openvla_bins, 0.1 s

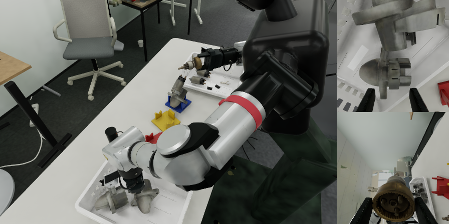R 154 -243 1037, -94 26 -24, 1 69 73, 62. L -119 272 809, 6 70 71, -27 -68 69, 50. Camera 913, 0 -68 -73

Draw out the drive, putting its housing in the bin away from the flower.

128 128 128 128 128 128 60 128 128 128 128 128 128 142
